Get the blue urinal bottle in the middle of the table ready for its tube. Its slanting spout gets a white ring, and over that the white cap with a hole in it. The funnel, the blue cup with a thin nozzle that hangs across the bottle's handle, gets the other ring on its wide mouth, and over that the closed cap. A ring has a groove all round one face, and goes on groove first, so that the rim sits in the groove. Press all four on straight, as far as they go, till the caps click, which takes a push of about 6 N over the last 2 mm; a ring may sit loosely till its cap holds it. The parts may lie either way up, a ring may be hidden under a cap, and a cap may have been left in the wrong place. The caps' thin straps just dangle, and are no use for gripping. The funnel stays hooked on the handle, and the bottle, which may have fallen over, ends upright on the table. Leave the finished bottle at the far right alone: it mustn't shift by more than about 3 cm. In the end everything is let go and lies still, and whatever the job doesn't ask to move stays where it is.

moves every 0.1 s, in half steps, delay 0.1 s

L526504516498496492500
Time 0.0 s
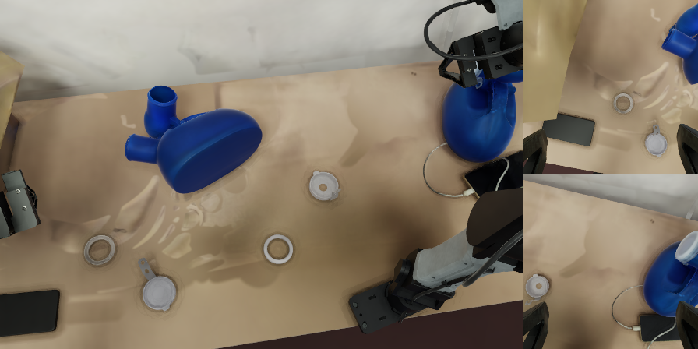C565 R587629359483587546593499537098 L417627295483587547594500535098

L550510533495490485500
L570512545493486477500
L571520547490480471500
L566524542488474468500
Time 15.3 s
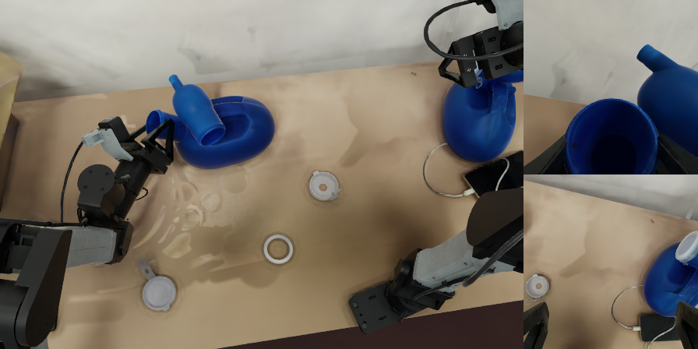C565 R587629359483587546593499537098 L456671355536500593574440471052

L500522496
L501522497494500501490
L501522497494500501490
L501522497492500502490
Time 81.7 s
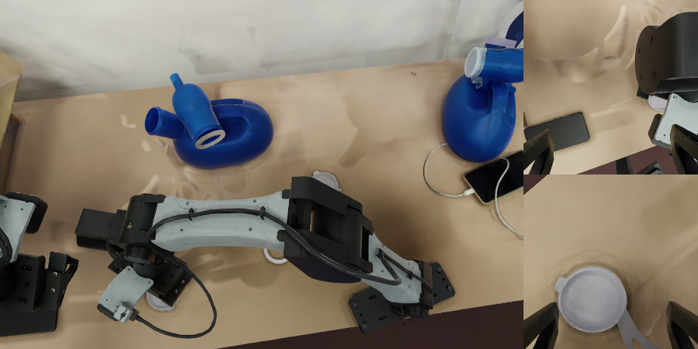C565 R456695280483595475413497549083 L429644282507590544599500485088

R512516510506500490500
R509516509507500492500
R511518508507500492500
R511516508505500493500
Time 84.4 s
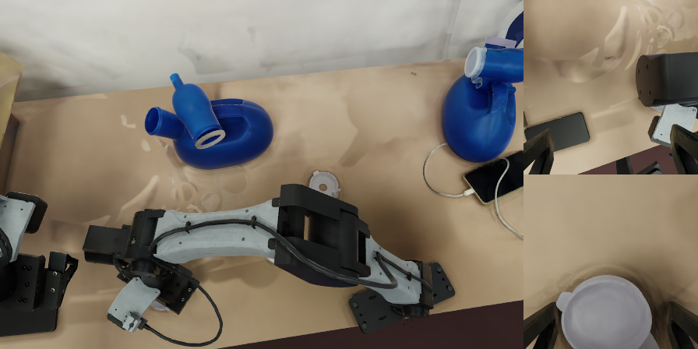C565 R458703278487597478413499548074 L429644282507589544599500485088

R509516500501500497460
R510518502500500496460
R510518502500500496460
R510518502500500496460
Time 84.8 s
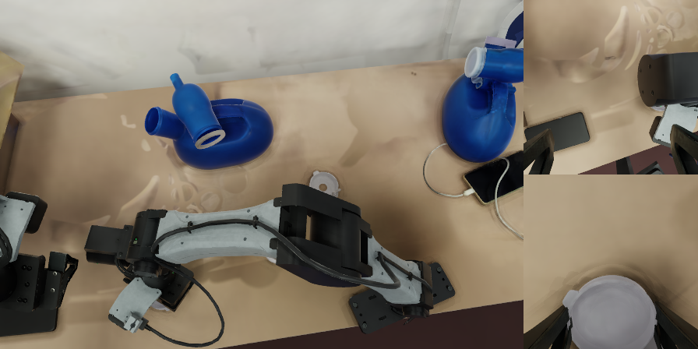C565 R459703278486596477413499548062 L429644282507589544599500485088

R510516502
R510516502
R510516502
R510518502
R510508502
R510498502
R530468501
R547438501
R546438501
R528442502
R505450504501500506490
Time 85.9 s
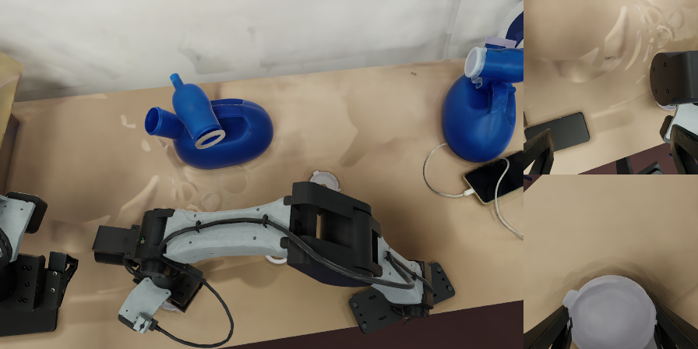C565 R464700278490597477413502548062 L429644282507589544599500485088

R500462504501500506490
R500462504501500506490
R499462503501500506490
R497464504499500507490
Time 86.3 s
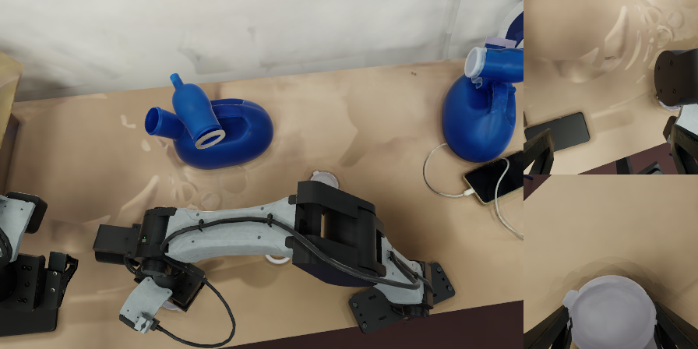C565 R465699278490597478413502549062 L429644282507589544599500485088

R496474502
R496488502
hold
hold
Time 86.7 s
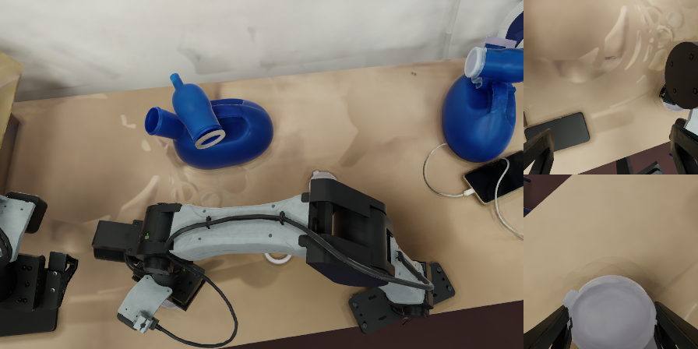C565 R465695278488597478413500549062 L429644282507589544599500485088

R496500500
R496500500
R496500500
R496500500
R496500500
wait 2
R500504500
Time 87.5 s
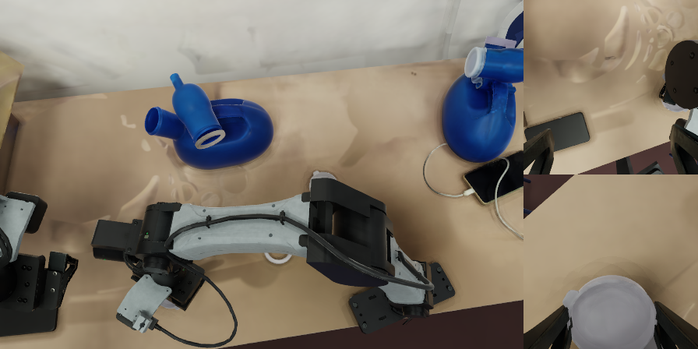C565 R464694278487597477412500548062 L429644282507589544599500485088

R500504500
R509482509489510505490
R520460517479518511490
R531440525471526517490 L517498507515508503500
R531422525466530522490 L535496511528518506500
